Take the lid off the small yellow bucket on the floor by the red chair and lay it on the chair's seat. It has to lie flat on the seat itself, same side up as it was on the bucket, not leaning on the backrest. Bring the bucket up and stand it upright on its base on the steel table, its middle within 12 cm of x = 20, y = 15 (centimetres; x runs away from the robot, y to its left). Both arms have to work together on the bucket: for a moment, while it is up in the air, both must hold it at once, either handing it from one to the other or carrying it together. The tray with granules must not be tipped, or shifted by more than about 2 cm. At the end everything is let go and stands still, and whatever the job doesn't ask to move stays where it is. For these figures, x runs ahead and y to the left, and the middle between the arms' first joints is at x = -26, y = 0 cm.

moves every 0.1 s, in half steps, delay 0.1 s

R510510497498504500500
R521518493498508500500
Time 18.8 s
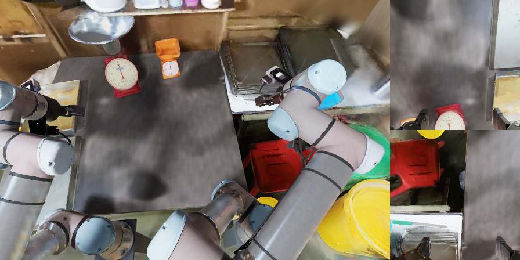C558 R566648370496588548400498494087 L383645357494587549400498492087

R551546484494518498495
R578568474492528497495
R615602462488542495489
R644628450486552495489
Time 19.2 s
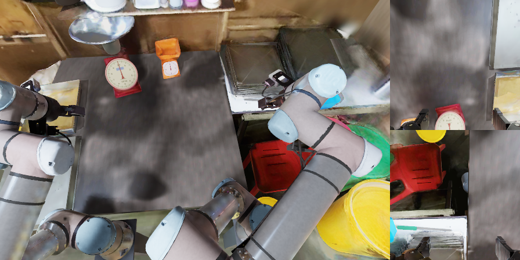C558 R573654368500589546400499502084 L383645357494587549400498492087

R665650442484560495486
R677662436482566495488
R677670431484566497486
R674676426484566499488
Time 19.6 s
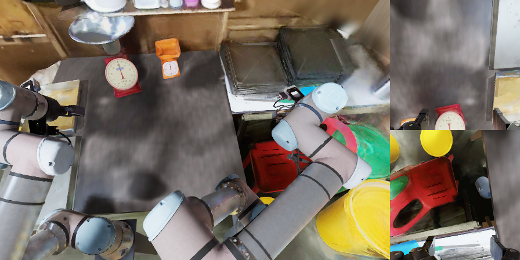C558 R590669363511591540403502524074 L383645357494587549400498492087

R662680419488564503487
R653684413491562507489
R639688408495558512488
R627690403499556516490
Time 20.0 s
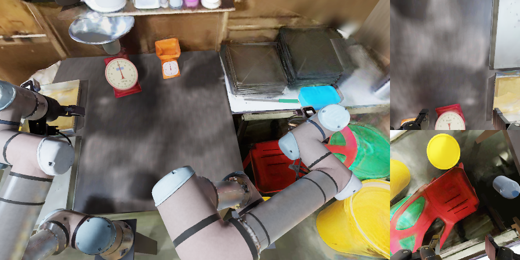C558 R612694352520593529414502551061 L383645357494587549400498492087

R614694396503552520490
R600696391506548525492
R586700386512546529491
R575704381516542533492
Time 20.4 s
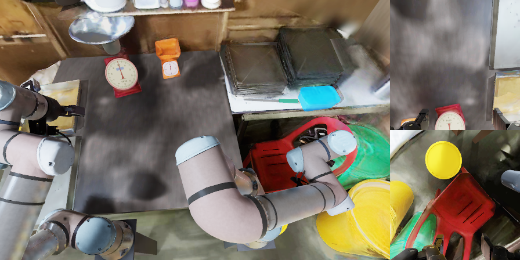C558 R625714342518595526425496567053 L383645357494587549400498492087

R559706376521540538492
R547708371525538540493
R536712368531534542492
R526714365535532545494
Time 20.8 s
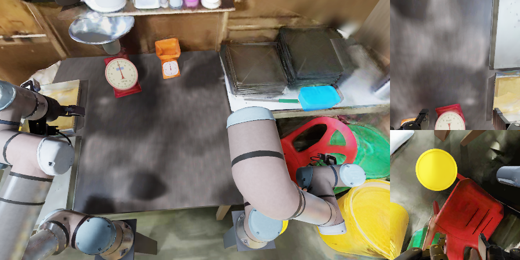C558 R634743325507594532441478578045 L383645357494587549400498492087

R515716369537530543494
R507718370539530543495
R501720376539528539495
R496724381539528537500
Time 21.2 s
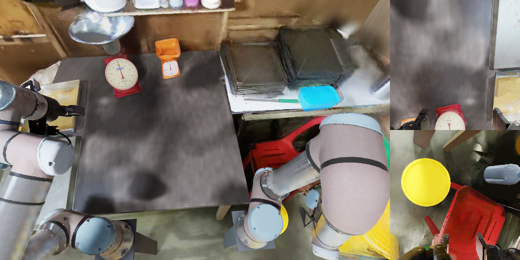C558 R636769309495589546458456579040 L383645357494587549400498492087

R490726389540526533495
R485726395540526531500
R479726402540524527500
R477726408538522525500
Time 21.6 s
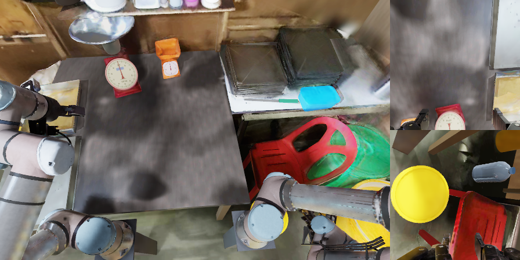C558 R636792296489580559472441575036 L383645357494587549400498492087

R470726416539522521500
R466726421539520519500
R459728427539520515500
R457730433537518513500
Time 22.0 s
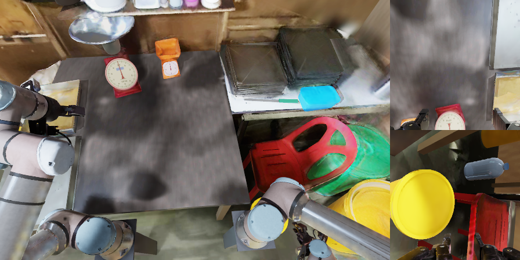C558 R633823284488567574486426565035 L383645357494587549400498492087

R454720439535518509500
R454712447533516508500
R457684455530514506500
R463660463526512504500
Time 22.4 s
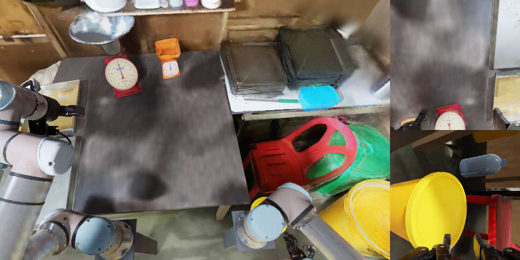C558 R627849277491555583493416554035 L383645357494587549400498492087

R470620472520510503500
R477590480514508501500
R485556487508504501500
R490534493
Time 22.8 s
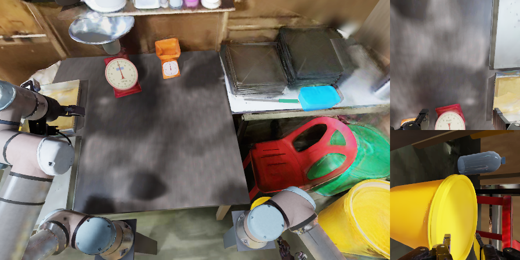C558 R624863273494548588496412548035 L383645357494587549400498492087

R496518496
R498508498
R498504500
hold
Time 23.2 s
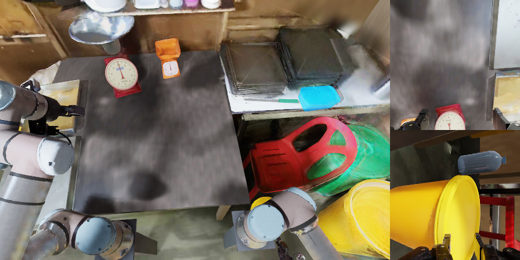C558 R624865273494547588496412547035 L383645357494587549400498492087

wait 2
R500516502510500501500
R500528506518500501500
R501550512532502502500
R503568518542502503500
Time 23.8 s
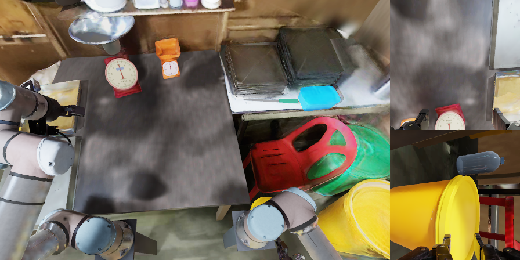C558 R623867273494543590497410543035 L383645357494587549400498492087

R502566524540502503500
R502556526534500502500
R500542530524500502500
R500530530516500501500
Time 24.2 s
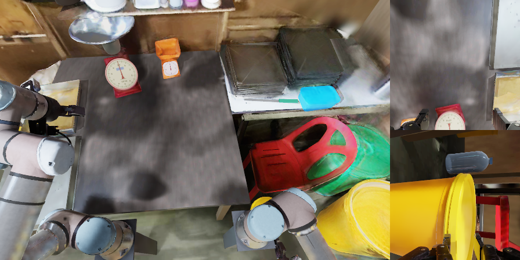C558 R624875276494528596498404528035 L383645357494587549400498492087

R500520532510500501500
R500514532506500500500
R500508524
R499504516
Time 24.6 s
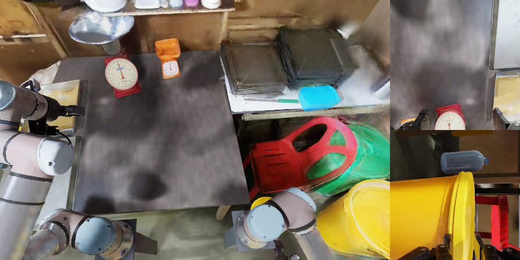C558 R623877280494524597498403524035 L383645357494587549400498492087

R499502510
R500500506
hold
R502500502500500500466
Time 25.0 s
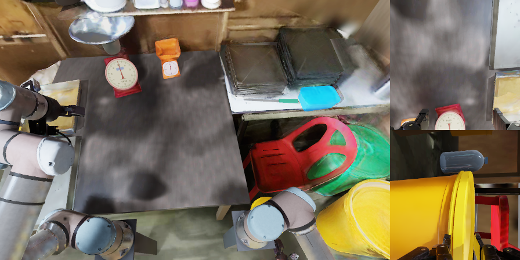C558 R623877281494524597498403524035 L383645357494587549400498492087

R500500502500500500466
R500500502500500500466
hold
R500500502500500500476
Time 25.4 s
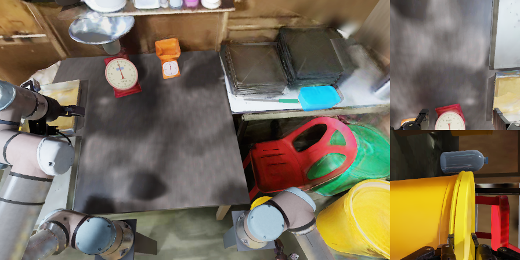C558 R623877281494524597498403524017 L383645357494587549400498492087

R500498502502500502490
R502496498
R502496498
R502498498
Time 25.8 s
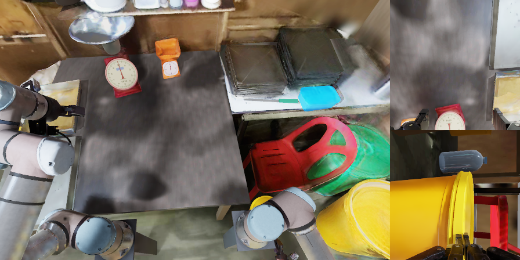C558 R623877281494523597499403523003 L383645357494587549400498492087

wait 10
R500494498
R500486498
R500478498
R500472500
